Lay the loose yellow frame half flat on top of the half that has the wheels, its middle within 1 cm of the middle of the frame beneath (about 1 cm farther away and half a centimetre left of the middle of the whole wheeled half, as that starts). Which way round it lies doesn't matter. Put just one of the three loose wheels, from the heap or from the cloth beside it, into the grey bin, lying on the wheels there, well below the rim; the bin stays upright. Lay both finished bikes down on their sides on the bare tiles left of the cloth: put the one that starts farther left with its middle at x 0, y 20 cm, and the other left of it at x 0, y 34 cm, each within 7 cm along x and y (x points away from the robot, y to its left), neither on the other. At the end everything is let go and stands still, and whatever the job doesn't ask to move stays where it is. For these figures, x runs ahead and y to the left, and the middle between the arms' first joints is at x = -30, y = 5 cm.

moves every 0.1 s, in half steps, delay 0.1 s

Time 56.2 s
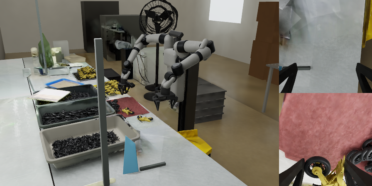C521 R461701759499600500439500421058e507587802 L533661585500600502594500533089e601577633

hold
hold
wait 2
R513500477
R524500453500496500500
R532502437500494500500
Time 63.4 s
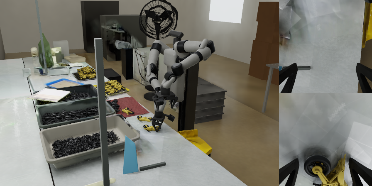C521 R528718628500600501470501405076e518632710 L533661585500600502594500533089e601577633

hold
hold
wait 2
R500476500
R500452500
R498422499
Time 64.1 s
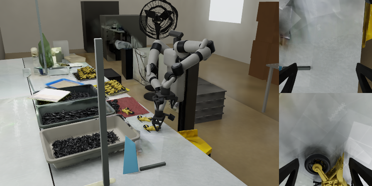C521 R528715628501600501469501405076e518631710 L533661585500600502594500533089e601577633

R495410502
R489432507e472476513
R489456507e481486510
R490486509
R492496505
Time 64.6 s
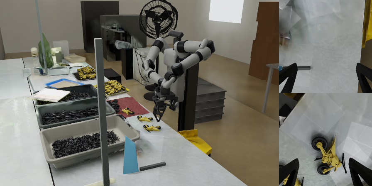C521 R529698627501600500470501405076e512625712 L533661585500600502594500533089e601577633

R496500505
R499500504
hold
hold
hold
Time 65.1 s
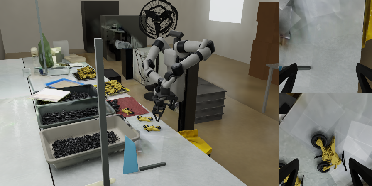C521 R528697628500600500469500405076e512625712 L533661585500600502594500533089e601577633

hold
hold
hold
hold
hold
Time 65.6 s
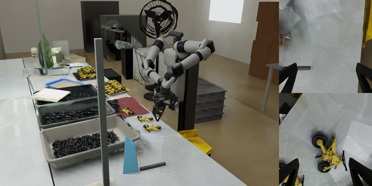C521 R528697628500600501469501405076e512625712 L533661585500600502594500533089e601577633

hold
hold
hold
hold
hold
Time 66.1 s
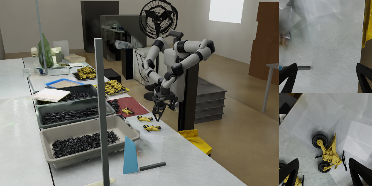C521 R528697628500600501469501405076e512625712 L533661585500600502594500533089e601577633

hold
hold
hold
hold
hold
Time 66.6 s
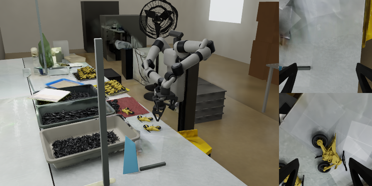C521 R528697628500600501469501405076e512625712 L533661585500600502594500533089e601577633

done
